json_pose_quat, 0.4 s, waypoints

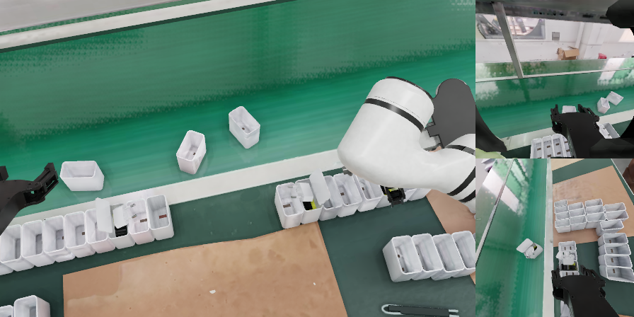R 435 -316 80, 22 -37 -91, -97 0 -23, 61. L 524 213 161, 81 -15 -57, -17 -99 2, 62. Camera 185 -12 706, 47 -11 -87, -23 -97 0
{"right": {"position": [0.435, -0.316, 0.080], "rotation": [0.050, 0.676, -0.704, 0.212], "gripper": 0.061}, "left": {"position": [0.524, 0.213, 0.161], "rotation": [0.048, 0.884, -0.070, 0.459], "gripper": 0.062}}

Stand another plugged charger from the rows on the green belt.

{"right": {"position": [0.441, -0.320, 0.064], "rotation": [0.051, 0.677, -0.703, 0.211], "gripper": 0.062}}
